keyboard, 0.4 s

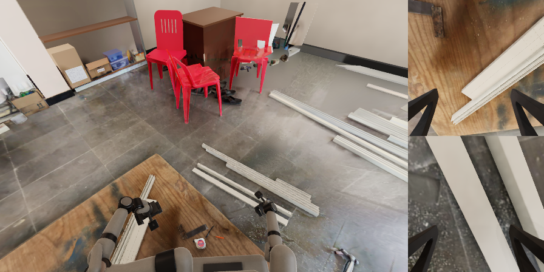R 373 1316 564, -16 94 30, 85 -2 52, 88. L -324 1055 406, 0 100 0, -84 0 -54, 89. Camera 1340, -2 71 70, 100 3 0

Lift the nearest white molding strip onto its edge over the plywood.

R> f1 w1
